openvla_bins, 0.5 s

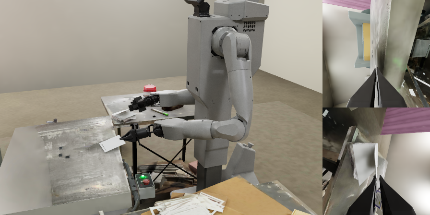R -200 -1 2431, -70 24 68, -36 -93 -4, 9. L -216 171 1942, -97 26 0, 23 88 42, 2. Base. Camera 932, 0 -94 -34

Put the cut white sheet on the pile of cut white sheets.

125 116 118 128 128 127 0 129 91 104 129 127 130 0 128 128 128
